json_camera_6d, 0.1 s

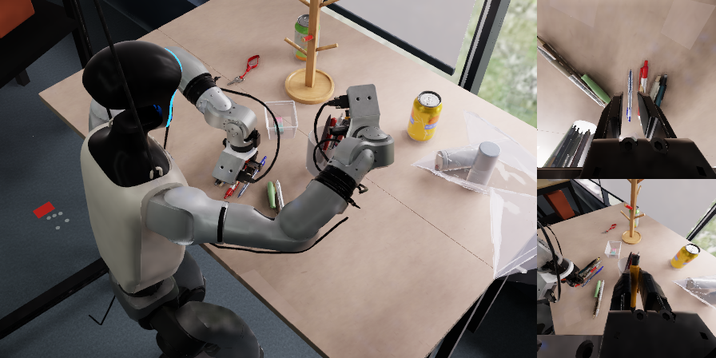R 151 -103 1158, -15 -34 93, 99 -12 12, 10. L -55 -5 1323, -1 64 77, -89 -36 28, 19. Camera 1069, 0 -64 -77
{"right": {"position": [0.151, -0.103, 1.158], "rotation": [-0.071, -0.931, -0.358, 0.986, -0.120, 0.116], "gripper": 0.010}, "left": {"position": [-0.055, -0.005, 1.323], "rotation": [-0.457, 0.682, -0.571, -0.889, -0.359, 0.283], "gripper": 0.019}}

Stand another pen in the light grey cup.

{"right": {"position": [0.144, -0.128, 1.174], "rotation": [-0.015, -0.873, -0.488, 0.990, -0.081, 0.114], "gripper": 0.000}, "left": {"position": [-0.053, 0.008, 1.343], "rotation": [-0.455, 0.684, -0.570, -0.890, -0.357, 0.282], "gripper": 0.019}}
